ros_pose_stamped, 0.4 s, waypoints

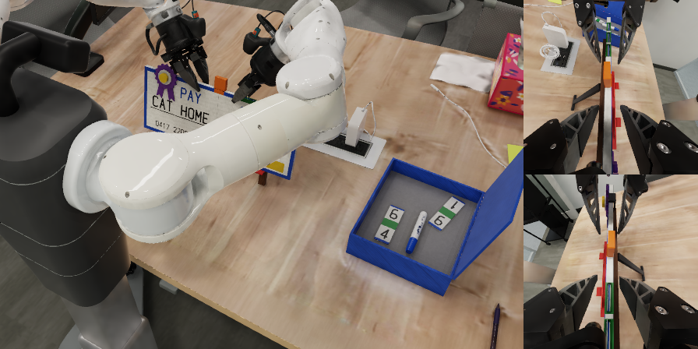R 478 -66 215, -25 56 -79, 96 3 -28, 35. L 475 48 215, -22 -59 -78, -96 -1 29, 35. Camera -346 -552 1009, 59 31 -74, 47 -88 0
right_pose: {position: {x: 0.4784, y: -0.0662, z: 0.2150}, orientation: {x: -0.687, y: -0.650, z: -0.108, w: 0.306}}
right_gripper: {position: 0.0354}
left_pose: {position: {x: 0.4748, y: 0.0485, z: 0.2147}, orientation: {x: 0.701, y: -0.629, z: 0.121, w: 0.313}}
left_gripper: {position: 0.0352}

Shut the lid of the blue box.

right_pose: {position: {x: 0.4864, y: -0.0693, z: 0.2429}, orientation: {x: -0.688, y: -0.648, z: -0.106, w: 0.307}}
right_gripper: {position: 0.0355}
left_pose: {position: {x: 0.4784, y: 0.0519, z: 0.2405}, orientation: {x: 0.706, y: -0.626, z: 0.120, w: 0.308}}
left_gripper: {position: 0.0364}
